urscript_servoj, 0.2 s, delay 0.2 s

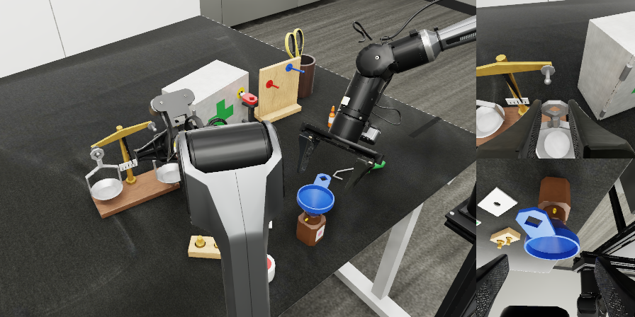R joints 39 89 -57 40 51 91, 206 -41 143, -11 60 -79, -98 -19 0, 91. L joints -25 106 -60 -50 -23 40, 480 132 167, 88 -17 -44, -19 -98 0, 26. Camera -143 470 685, 59 -50 -64, -65 -76 -1
servoj([0.6761, 1.5564, -0.9990, 0.7059, 0.8929, 1.5813]) # right
rq_move(37) # right
servoj([-0.4351, 1.8506, -1.0541, -0.8658, -0.3933, 0.6953]) # left
rq_move(194) # left

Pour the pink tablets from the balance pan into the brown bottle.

rq_move(35) # right
servoj([-0.4251, 1.8688, -1.0719, -0.8563, -0.4248, 0.6919]) # left
rq_move(220) # left
